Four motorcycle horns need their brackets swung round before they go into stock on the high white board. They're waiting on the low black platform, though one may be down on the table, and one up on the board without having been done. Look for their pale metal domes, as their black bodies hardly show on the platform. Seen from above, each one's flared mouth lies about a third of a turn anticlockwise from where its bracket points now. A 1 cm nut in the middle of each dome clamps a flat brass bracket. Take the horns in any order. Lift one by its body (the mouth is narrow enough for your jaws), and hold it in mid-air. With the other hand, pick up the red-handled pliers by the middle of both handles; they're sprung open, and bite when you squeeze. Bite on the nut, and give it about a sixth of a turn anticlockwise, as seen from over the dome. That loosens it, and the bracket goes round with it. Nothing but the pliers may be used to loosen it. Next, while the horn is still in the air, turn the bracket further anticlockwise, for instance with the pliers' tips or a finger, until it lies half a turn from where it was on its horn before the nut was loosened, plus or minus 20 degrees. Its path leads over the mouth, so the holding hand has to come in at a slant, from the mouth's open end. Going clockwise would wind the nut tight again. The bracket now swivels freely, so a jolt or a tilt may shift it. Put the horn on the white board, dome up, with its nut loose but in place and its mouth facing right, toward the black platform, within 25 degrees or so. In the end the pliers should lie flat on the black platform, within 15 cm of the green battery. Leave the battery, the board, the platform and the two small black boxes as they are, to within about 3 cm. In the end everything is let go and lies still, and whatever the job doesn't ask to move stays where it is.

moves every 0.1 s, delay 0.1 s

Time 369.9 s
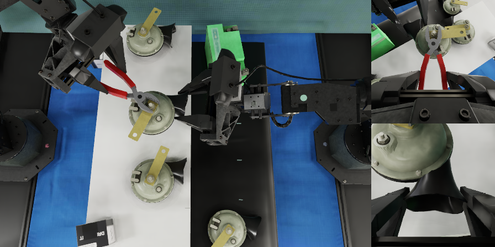C574 R496640300413548513514499599049 L468625305539586469554506584047

hold
hold
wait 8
L500500500499501500460
L500500500500500500460
L500499500500499499466
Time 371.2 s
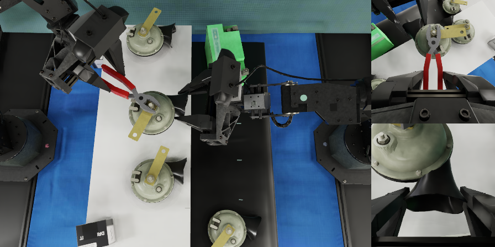C574 R496640300413548513514499599049 L468625305539587468554506584029

L500499499500498499473
L499499498500495499473
L497498496500492500473
L496498492501486500490
L494497489502481499490
